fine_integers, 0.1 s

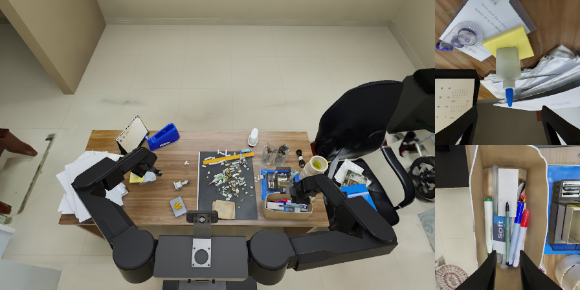R 301 -409 153, 1 18 -98, 100 -3 0, 25. L 476 379 133, 19 56 -81, -94 33 0, 68. Camera -108 -45 1263, 54 0 -84, 1 -100 0
30095,-40928,15330,-21638,-20959,-1912,2471,47563,37890,13329,-14970,21062,4964,6817

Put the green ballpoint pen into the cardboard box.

done
